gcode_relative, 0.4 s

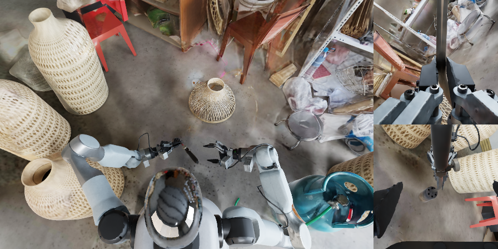R 339 -132 544, 18 89 -41, 54 26 80, 92. L 445 -1 427, 37 -93 -2, -55 -21 -81, 10. Camera 10 -22 1554, 44 -1 -90, 0 -100 1

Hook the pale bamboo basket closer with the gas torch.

T1 G91 G1 X-1.6 Y3.3 Z-3.8 A-1.4 B-1.1 C1.5 S92.2
T2 G91 G1 X0.0 Y0.0 Z0.0 A0.0 B0.0 C0.0 S0.0
